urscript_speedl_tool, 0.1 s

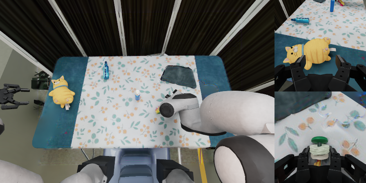R 264 832 249, 40 83 38, 69 0 -72, 37. L -619 663 225, 76 62 20, 25 1 -97, 65. Camera 854, 0 93 36, 100 0 0

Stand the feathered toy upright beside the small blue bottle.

speedl(in_tool([0.040, -0.009, -0.055, 0.03, -0.23, 0.04]), a=5) # right
rq_move(254) # right
speedl(in_tool([0.000, 0.000, 0.000, 0.00, 0.00, 0.00]), a=5) # left
rq_move(60) # left
